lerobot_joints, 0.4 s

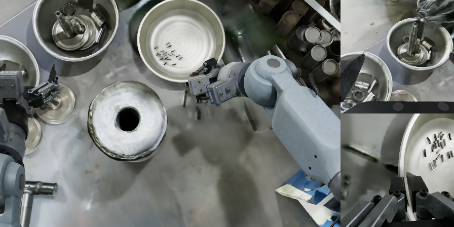R joints -37 63 -17 55 -30 9 -37, 515 -146 24, 32 43 -85, 91 12 41, 6. L joints 71 -74 -24 -102 -14 35 0, 545 205 244, 81 -13 -56, -16 -99 0, 101. Camera 256 -44 1160, 15 -3 -99, -17 -99 0
{"right_j1.pos": -37.5, "right_j2.pos": 62.7, "right_j3.pos": -17.2, "right_j4.pos": 55.1, "right_j5.pos": -30.4, "right_j6.pos": 9.4, "right_j7.pos": -36.7, "right_grip.pos": 6, "left_j1.pos": 70.6, "left_j2.pos": -73.7, "left_j3.pos": -24.1, "left_j4.pos": -101.7, "left_j5.pos": -14.5, "left_j6.pos": 35.3, "left_j7.pos": -0.1, "left_grip.pos": 100}

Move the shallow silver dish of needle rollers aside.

{"right_j1.pos": -39.3, "right_j2.pos": 58.4, "right_j3.pos": -15.8, "right_j4.pos": 64.9, "right_j5.pos": -28.5, "right_j6.pos": 5.0, "right_j7.pos": -40.8, "right_grip.pos": 0, "left_j1.pos": 70.6, "left_j2.pos": -73.7, "left_j3.pos": -24.1, "left_j4.pos": -101.7, "left_j5.pos": -14.5, "left_j6.pos": 35.3, "left_j7.pos": -0.1, "left_grip.pos": 100}
